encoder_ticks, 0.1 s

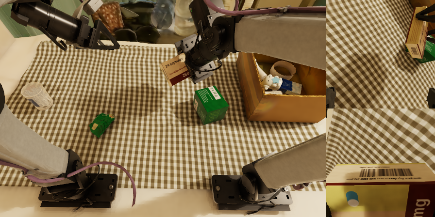R joints 24 86 59 -30 -2 82, 344 -67 150, 49 26 -83, -69 -46 -55, 75. L joints 9 92 81 -68 46 35, 335 162 230, 25 -69 -68, -58 -67 47, 84. Camera -70 -3 548, 53 2 -85, 2 -100 -1
2323,3025,2725,1704,2021,2983,75,2155,3095,2974,1275,2575,2448,84

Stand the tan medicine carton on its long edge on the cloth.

2386,3021,2641,1994,2118,3150,72,2114,3246,3031,1228,2741,2633,78
